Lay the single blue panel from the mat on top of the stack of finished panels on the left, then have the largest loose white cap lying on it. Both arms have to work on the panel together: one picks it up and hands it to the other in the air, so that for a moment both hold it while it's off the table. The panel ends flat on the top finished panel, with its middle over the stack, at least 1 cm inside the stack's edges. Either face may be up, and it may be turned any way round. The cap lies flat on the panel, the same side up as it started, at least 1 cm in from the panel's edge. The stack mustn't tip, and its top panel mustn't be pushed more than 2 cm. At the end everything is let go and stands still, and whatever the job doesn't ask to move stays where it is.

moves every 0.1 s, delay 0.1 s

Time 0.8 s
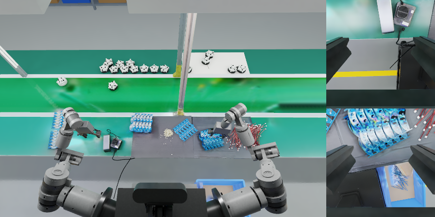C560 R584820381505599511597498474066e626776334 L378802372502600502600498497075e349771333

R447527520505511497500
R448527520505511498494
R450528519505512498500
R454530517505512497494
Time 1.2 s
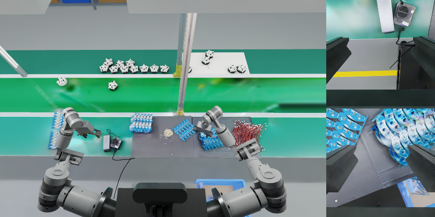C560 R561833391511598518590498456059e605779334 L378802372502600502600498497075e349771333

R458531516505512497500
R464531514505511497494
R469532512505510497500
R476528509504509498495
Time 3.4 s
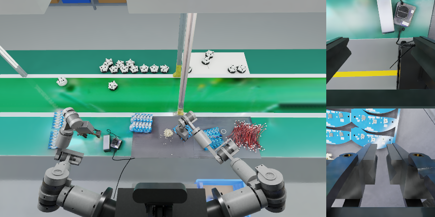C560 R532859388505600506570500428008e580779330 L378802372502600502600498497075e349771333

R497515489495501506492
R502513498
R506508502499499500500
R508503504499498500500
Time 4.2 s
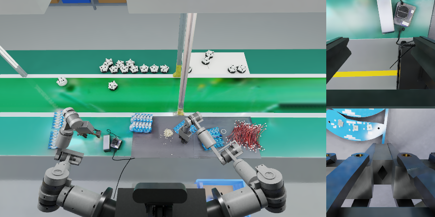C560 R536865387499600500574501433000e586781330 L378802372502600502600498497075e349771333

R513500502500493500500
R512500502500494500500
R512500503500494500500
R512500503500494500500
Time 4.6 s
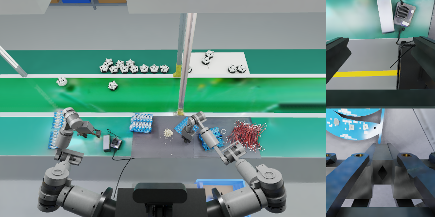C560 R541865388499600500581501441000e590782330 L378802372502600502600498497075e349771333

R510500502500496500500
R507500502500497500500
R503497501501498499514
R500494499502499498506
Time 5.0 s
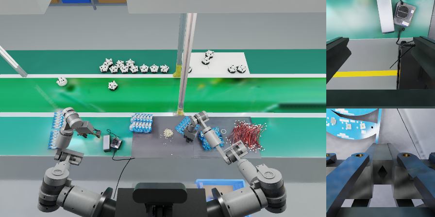C560 R544865389500600501584501445000e592782330 L378802372502600502600498497075e349771333

R500491503504499497508
R501489507505500496500
R503488515507499495515
R505488522509498494514
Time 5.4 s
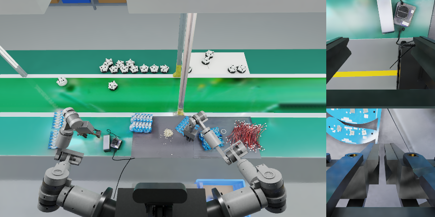C560 R546861392506599508584499446010e592781331 L378802372502600502600498497075e349771333

R507491530509499494523
R508493537509499494516
R509494541510499493525
R510495542510499493517
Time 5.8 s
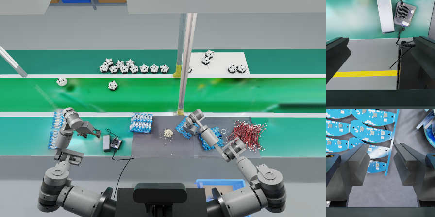C560 R550857407516596523585498448037e590778335 L378802372502600502600498497075e349771333

R510496541509498494524
R509496540509498494516
R507496533507499495519
R506497527506499496511
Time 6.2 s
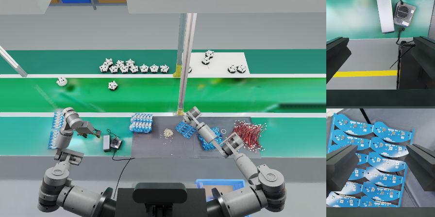C560 R554856423524591535586497449063e586774339 L378802372502600502600498497075e349771333

R504498519505500497511
R502498512503500498506
R501499505
hold
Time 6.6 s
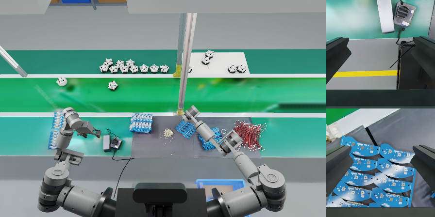C560 R555855429526588539586497449071e584772341 L378802372502600502600498497075e349771333

hold
hold
R493501499500499500495
R487502498500498500495
R475502496500496501480
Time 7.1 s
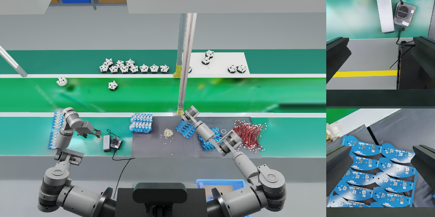C560 R553856429526588540587497451068e582771340 L378802372502600502600498497075e349771333

R465503494500495501483
R461504493501495501474
R461503493501494501486
R461503493500494501475
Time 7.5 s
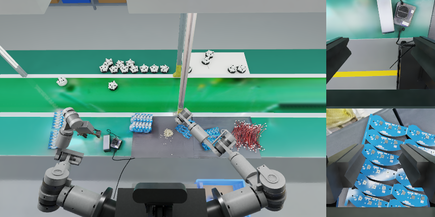C560 R537857426521588542590498457033e573769339 L378802372502600502600498497075e349771333

R461503493500495501485
R462504493501495501479
R463504494501494501490
R474508496500496501487
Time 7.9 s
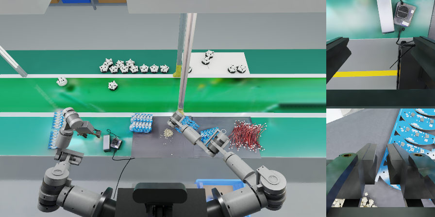C560 R521859423517588544594500465003e563765337 L378802372502600502600498497075e349771333

R485511497
R495510496
R502508496
R505504494
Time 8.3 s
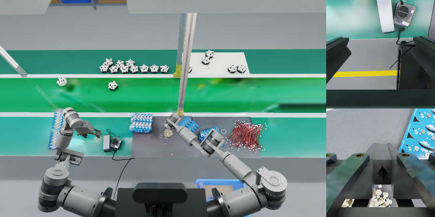C560 R517863422516588544594500466000e559764335 L378802372502600502600498497075e349771333

R507501492
R509501491
R508501490e512517489
R508501490e510516489
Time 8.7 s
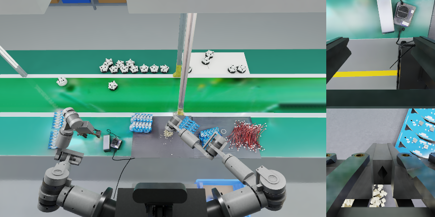C560 R519863418515588545594501467000e564770333 L378802372502600502600498497075e349771333

R508502490
R506501493
R505501495
R502497498500500500514
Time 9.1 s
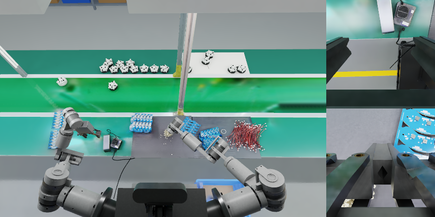C560 R522864415515588545594501466000e567774330 L378802372502600502600498497075e349771333

R501494500500500499506
R504491503500502499510
R509488505500503500505
R517488509500504500519
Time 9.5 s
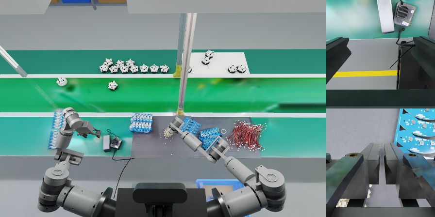C560 R524860416517588544593500465008e569774331 L378802372502600502600498497075e349771333

R525489512499505499516
R534491514499505499528
R540494516500506499520
R542497517500506499529
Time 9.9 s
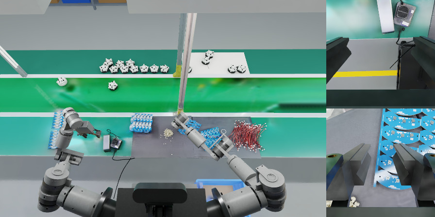C560 R537856422521588542590499457039e575774335 L378802372502600502600498497075e349771333

R542498516500505499519
R536498513500504499523
R529498511499504499514
R520498508499503500513
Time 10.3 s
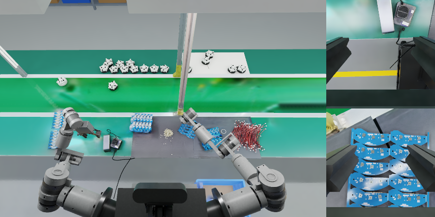C560 R553855427525588540587497451066e582774338 L378802372502600502600498497075e349771333

R513499505500502500507
R506500502
hold
hold
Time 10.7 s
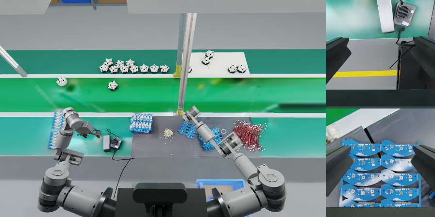C560 R556855429526588539586497450071e584773339 L378802372502600502600498497075e348771333

hold
R504503505
R508506509
R514510516 Le483490499
R518514522 Le478486498
R516515519
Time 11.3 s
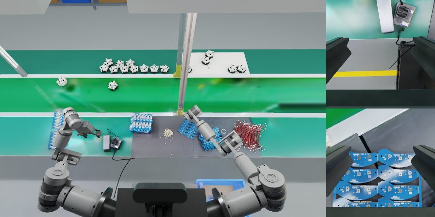C560 R562860435527588539586496449071e584771341 L378802373502600502600498497075e345769332

R511514514
R505513507 Le481487499
R500512502 Le477484498
R497509497
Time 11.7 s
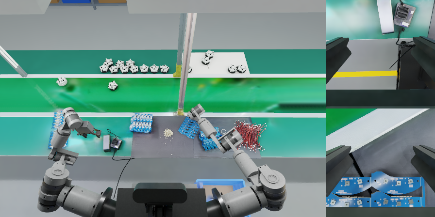C560 R566866439527588539586496449071e583768343 L378801373502600503600498498075e342767332

R495505495
R494502493
R493501491500499500500 Le484487499
R491501489500497500500 Le484487499
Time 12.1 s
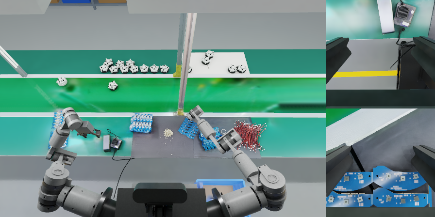C560 R564866437527588540586497449072e583770341 L378802373502600503600498498075e339765332

R490502487500496500500
R489501486500495500500e501514485
R489501485499495500500e501514484
R488502484499495500500
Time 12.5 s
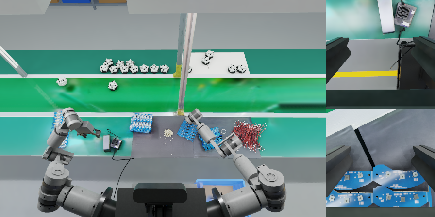C560 R559866432524588542589497455072e584775336 L378802373502600502600498497075e336763332

R488501485500495500500 Le490491499
R488501483500494500500 Le491491499
R488501482500494500500
R487502478499493500500
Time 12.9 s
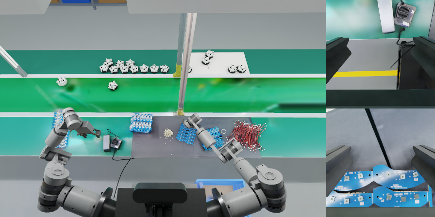C560 R554866425520588544593497463072e587781330 L378802372502600502600498498075e335761332

R486501476499492500500
R486501474500492500500
R487502473500492500500
R487501473500492500500
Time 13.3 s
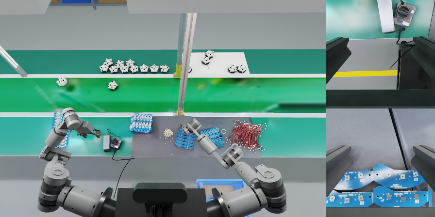C560 R547866414515588546597497475072e590786323 L378802372502600502600498497075e334761332

R488501472500492500500
R490501472499492500500
R490501472499492500500 Le495495500
R490501471500492500500 Le495495500
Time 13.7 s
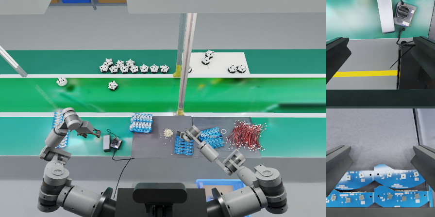C560 R541866402508588547599497487072e594791315 L378802372502600502600498498075e334761331

R492501471500492500500
R494501474500492500500
R494501476500493500500
R497502483499496500500
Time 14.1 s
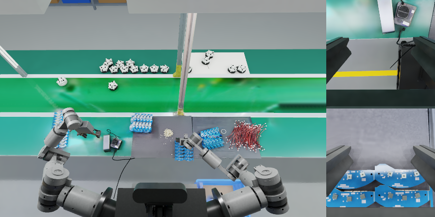C560 R538866391503588548600498499072e598794309 L378802372502600502600498498075e333760331

R498501490500497500500
R499495496
R500491498
R501486493502498497500 L504501502501501501500
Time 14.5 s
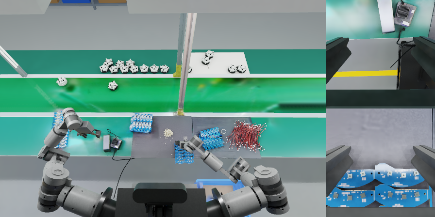C560 R537865388502588548600497502072e600795306 L378802372502600502600498497075e333760332

R501482487504495494500 L508503503503503501500
R503483474509491489495 L515506506506505502500
R504485464513488485495 L521509508507507504500
R504489456514485482489 L529512511509510505500
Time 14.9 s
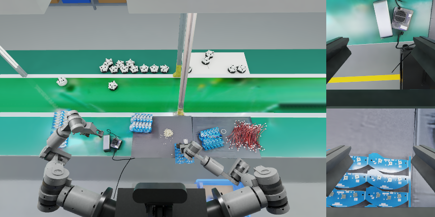C560 R539858378509580559597480512068e602797301 L384804375498600510600502490075e337762333

R505490453515484481493 L535514514512512505500
R506494455516483480490 L538515515513513505500
R507497458516483480494 L539515515513513506500
R509500461516484481490 L539515515513513507500e529517502
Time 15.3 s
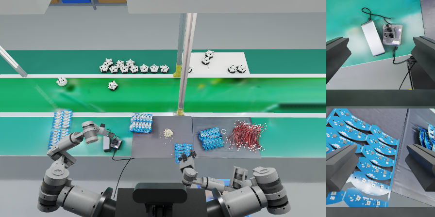C560 R542854359512560579581448527055e606800288 L400810381494595529595514474075e346766335

R511502464516483481494e515503459 L539515515513513506500e528517499
R511503465516483480490e517502452 L540515514513512506500
R510505464515484480494 L540515514513513506500
R507506472515484480492 L541515515513514506500
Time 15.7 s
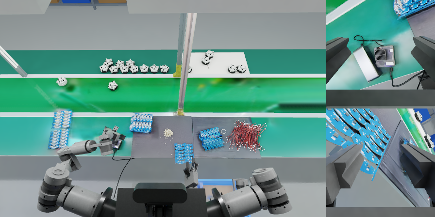C560 R546856344505536593553420527043e612800271 L417816388493587550587530460075e356772335

R506508479516483481495e510493451 L539515515514513506500e521513495
R503511488516483481494e504494466 L538514514513512506500e520514493
R500514496515484480500 L537515512512512506500
R497513501514485482500 L532511511510510505500
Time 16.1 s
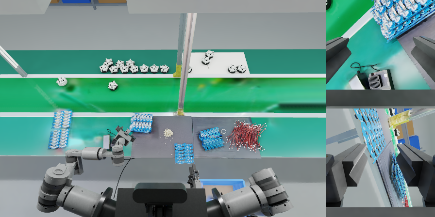C560 R548861338488513598520403516038e613799257 L434823394497574567575546452075e364775334

R497512503514486483500 L526509509508508504500
R498509502510490488500 L518506507506506502500
R497505501506493493500 L511504504504504501500e503505495
R498502501503497496500 L505501503e502505495
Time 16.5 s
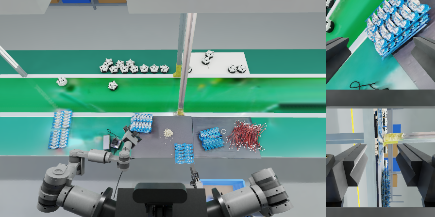C560 R547865339474502597501400502038e609799256 L442826397500568574568554450075e368777334

hold
hold
hold
hold
